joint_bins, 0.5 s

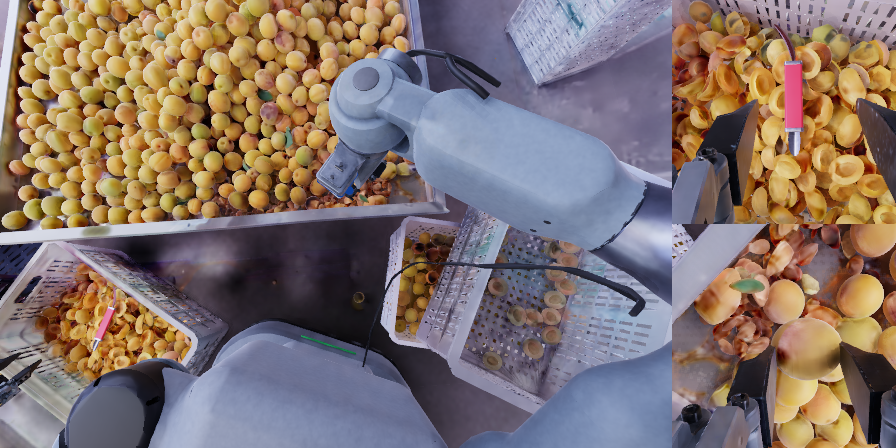R joints -123 -77 101 94 23 -3 -74, 433 53 529, 11 2 -99, 32 94 6, 33. L joints 156 -76 -102 -82 -40 -6 72, -152 638 402, 54 0 -84, 1 -100 0, 50. Camera 209 29 1146, 17 5 -98, 29 -96 0

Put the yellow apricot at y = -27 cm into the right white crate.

149 159 108 144 134 141 131 69 128 128 128 128 128 128 128 127
